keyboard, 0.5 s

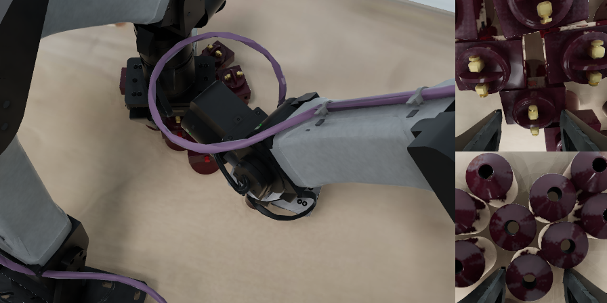R 73 689 325, 18 90 40, 91 -1 -40, 42. L -64 651 386, 0 100 -2, 100 0 3, 45. Camera 711, 0 89 46, 100 0 0

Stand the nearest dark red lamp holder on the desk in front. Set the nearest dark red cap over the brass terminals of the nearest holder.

R> a1 w1 x1 L> x10
